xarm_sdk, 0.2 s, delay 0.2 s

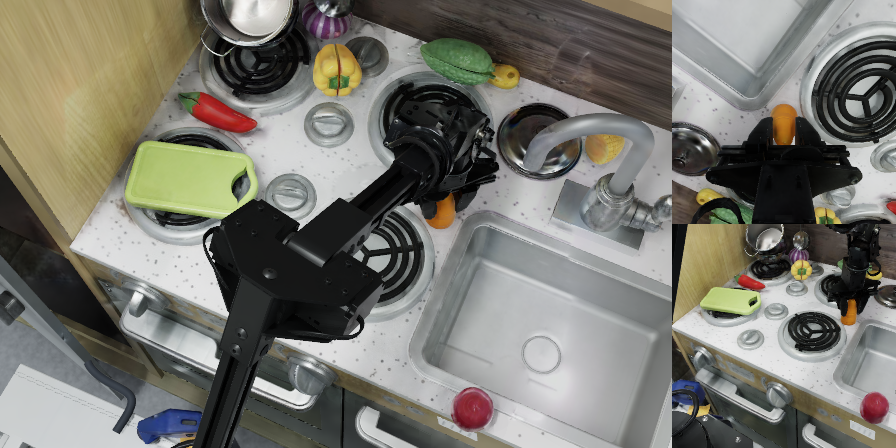R 395 -50 36, 3 0 -100, -66 75 -2, 22. Camera -5 -132 850, 37 19 -91, 45 -89 0
arm.set_servo_cartesian([395.1, -50.3, 36.2, -179.0, 1.2, -138.4])
arm.set_gripper_position(369)

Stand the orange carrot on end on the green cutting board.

arm.set_servo_cartesian([388.3, -40.8, 71.4, -179.7, 0.7, -136.2])
arm.set_gripper_position(0)
